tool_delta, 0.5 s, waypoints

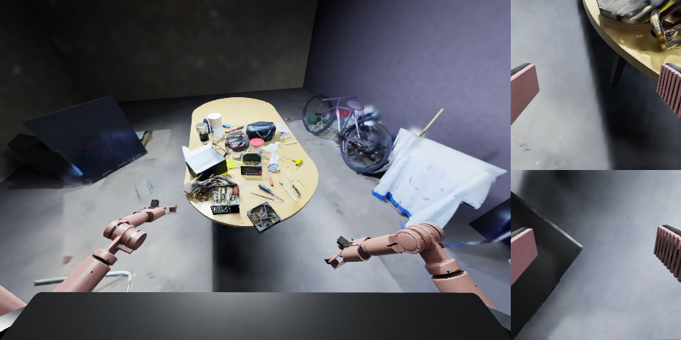R 313 736 286, -21 94 27, 78 0 62, 81. L -443 725 512, 0 68 73, 100 -2 1, 81. Base. Camera 847, 0 68 73, 100 0 0

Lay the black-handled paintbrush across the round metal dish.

R500500500 L500500500500500500500 B524500526
